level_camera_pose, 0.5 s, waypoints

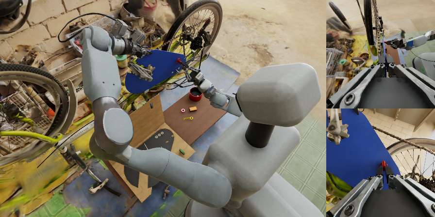R 92 824 834, -72 -46 51, 69 -43 58, 7. L -59 661 731, 57 64 51, 65 2 -76, 3. Camera 1436, 0 84 55, 100 0 0
R523706459428454551569457558007 L485665433557564551565502424003

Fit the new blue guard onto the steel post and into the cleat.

R523706458445449566576501564000 L485665433557564551565502424000
